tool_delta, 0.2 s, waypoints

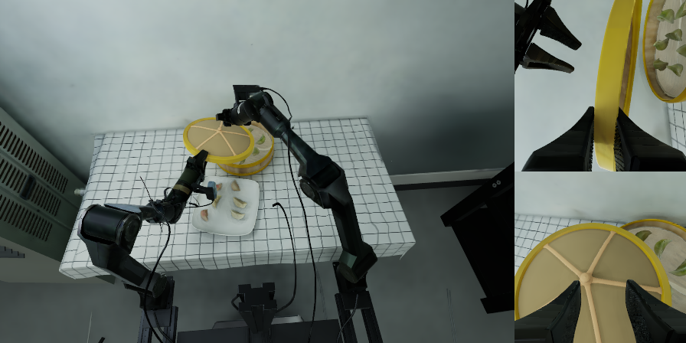R -98 655 641, -43 76 50, 90 30 33, 41. L -187 709 533, 37 -2 93, -9 99 6, 14. Camera 916, -1 83 55, 100 2 0

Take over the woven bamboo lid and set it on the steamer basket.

R500494502501499501499 L506500505499502503486
